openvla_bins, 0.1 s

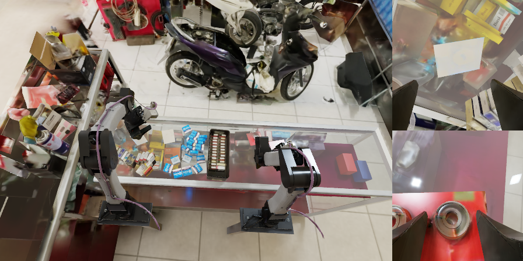R 451 143 1043, 93 -1 35, 18 87 -46, 58. L -297 0 1040, 22 35 91, 45 79 -41, 87. Camera 1003, 1 -47 -88

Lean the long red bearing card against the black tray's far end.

128 128 127 129 130 128 157 128 128 128 128 128 128 255
